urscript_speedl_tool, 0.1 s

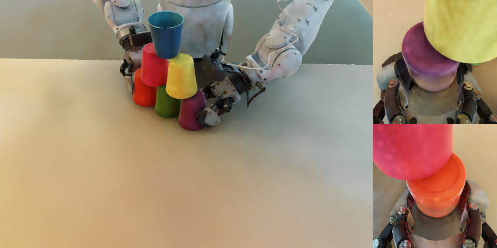R -107 563 712, 29 48 -83, -94 0 -34, 70. L 27 564 620, -82 47 -31, -35 1 94, 68. Camera 595, 0 70 71, 100 -1 0

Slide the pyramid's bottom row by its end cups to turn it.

speedl(in_tool([0.022, 0.020, 0.041, 0.05, -0.01, -0.04]), a=5) # right
rq_move(136) # right
speedl(in_tool([0.000, -0.031, 0.009, 0.04, 0.02, -0.02]), a=5) # left
rq_move(141) # left
